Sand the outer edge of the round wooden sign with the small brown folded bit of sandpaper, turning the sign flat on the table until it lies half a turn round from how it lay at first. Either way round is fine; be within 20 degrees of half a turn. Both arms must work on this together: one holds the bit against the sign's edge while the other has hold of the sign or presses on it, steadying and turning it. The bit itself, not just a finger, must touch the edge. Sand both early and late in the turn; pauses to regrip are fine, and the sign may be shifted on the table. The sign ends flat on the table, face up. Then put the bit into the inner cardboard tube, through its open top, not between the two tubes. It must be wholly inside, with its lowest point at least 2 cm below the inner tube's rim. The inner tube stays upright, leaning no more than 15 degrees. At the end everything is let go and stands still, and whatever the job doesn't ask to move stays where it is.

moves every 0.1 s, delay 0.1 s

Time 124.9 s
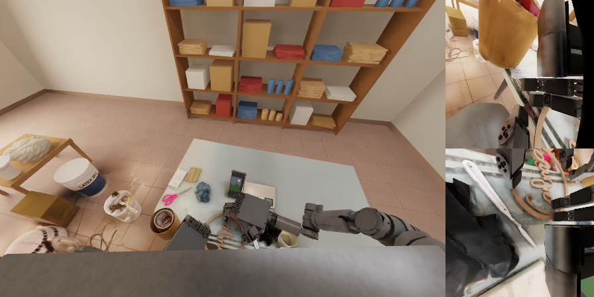C548 R514698306488598485534490407090e596609281 L461701296469589533492463593013e401624246 E500548

R502501502500501500500 L501501499
L501500499
hold
hold
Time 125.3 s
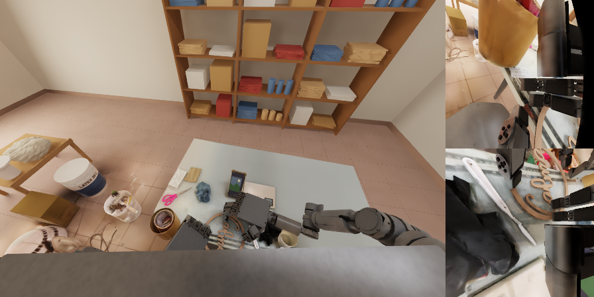C548 R515698306488598485534490406090e596609281 L462701296470590532492464593013e401624246 E500548

hold
hold
L503501500
R500501500 L507502499499499500500
R501501497500505500500 L505501499
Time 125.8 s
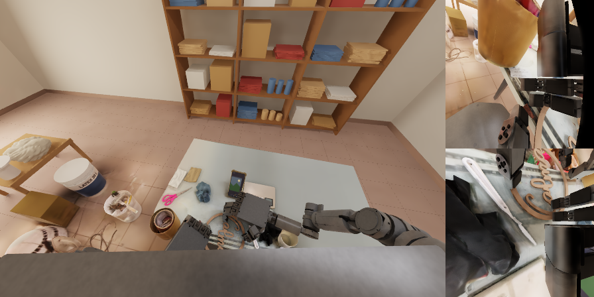C548 R515698306488598485534490406090e597610281 L462701296469589533492463593013e402623245 E500548

R502501494500509500500 L503500499
R503501492499509501500 L502501500
R502501493499508501500 L501501500
R501501494500507500500
